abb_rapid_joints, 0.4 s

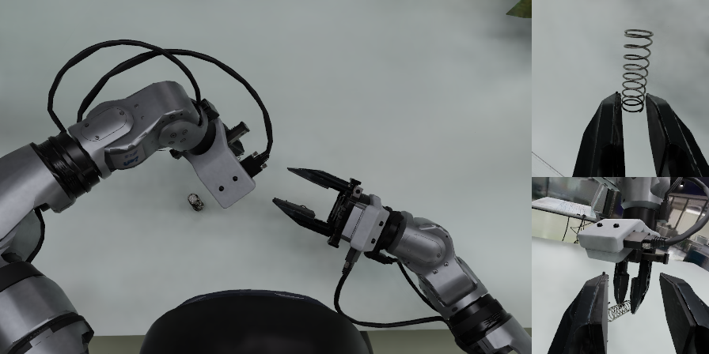R joints -6 -41 28 -13 24 -29 30, 223 -20 175, 37 92 13, 86 -39 31, 35. L joints -85 57 -82 0 -2 -11 -60, 287 53 96, 3 -33 -94, -52 80 -30, 17. Camera 99 7 718, 24 0 -97, 0 -100 0
T_ROB_R: MoveAbsJ [-6.2,-40.9,27.8,-13.4,23.7,-29.2,30.3], vmax, fine, tool0;
T_ROB_R: g_MoveTo 35.1;
T_ROB_L: MoveAbsJ [-85.5,57.1,-81.7,0.3,-2.1,-11.0,-59.7], vmax, fine, tool0;
T_ROB_L: g_MoveTo 16.6;

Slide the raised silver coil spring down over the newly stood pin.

T_ROB_R: MoveAbsJ [-9.3,-37.0,29.7,-8.4,21.3,-29.2,30.3], vmax, fine, tool0;
T_ROB_R: g_MoveTo 36.1;
T_ROB_L: MoveAbsJ [-82.0,65.7,-77.8,-8.8,-7.9,-5.1,-52.7], vmax, fine, tool0;
T_ROB_L: g_MoveTo 0.0;
